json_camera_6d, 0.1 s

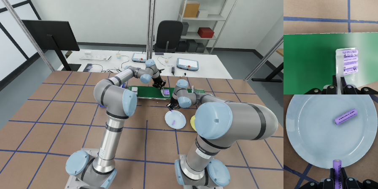R 259 129 1032, -8 66 75, -87 32 -37, 14. L 189 -57 1117, 41 62 67, 91 -21 -36, 9. Camera 936, 2 -66 -75
{"right": {"position": [0.259, 0.129, 1.032], "rotation": [0.480, 0.683, -0.550, -0.874, 0.318, -0.367], "gripper": 0.014}, "left": {"position": [0.189, -0.057, 1.117], "rotation": [0.081, -0.752, 0.654, 0.909, -0.214, -0.359], "gripper": 0.009}}

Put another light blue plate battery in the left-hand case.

{"right": {"position": [0.253, 0.068, 1.062], "rotation": [0.755, 0.562, -0.338, -0.638, 0.513, -0.574], "gripper": 0.000}, "left": {"position": [0.189, -0.057, 1.117], "rotation": [0.081, -0.752, 0.654, 0.909, -0.214, -0.359], "gripper": 0.000}}
